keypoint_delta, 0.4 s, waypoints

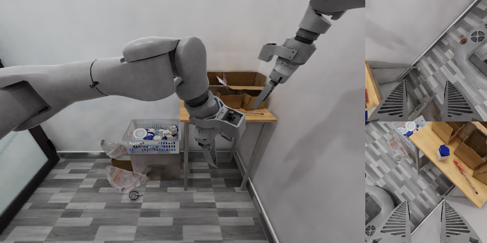R 323 258 563, -16 96 24, 69 -7 72, 81. L 131 346 360, 40 89 22, -56 43 -70, 95. Base. Camera 470, 0 54 84, 100 0 0

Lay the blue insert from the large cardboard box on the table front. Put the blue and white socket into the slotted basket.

R500500500497500497503500503 L500500500497502497502498503 B519498507
